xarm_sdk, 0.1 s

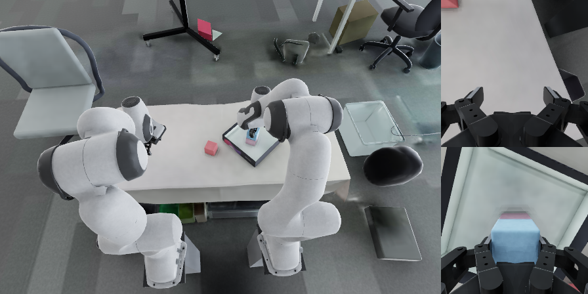R 567 -232 105, 0 1 -100, -87 48 1, 54. L 456 294 216, -1 -1 -100, -88 48 0, 85. Camera -162 -6 1209, 51 -2 -86, -8 -100 -2
right.set_servo_cartesian([566.8, -231.8, 105.3, 179.7, 0.6, -119.0])
right.set_gripper_position(543)
left.set_servo_cartesian([456.0, 294.0, 216.1, 179.8, -0.5, -118.4])
left.set_gripper_position(848)

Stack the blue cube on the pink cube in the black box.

right.set_servo_cartesian([567.0, -230.9, 105.3, 179.8, 0.1, -118.5])
right.set_gripper_position(850)
left.set_servo_cartesian([456.3, 294.1, 216.1, 179.8, -0.5, -118.4])
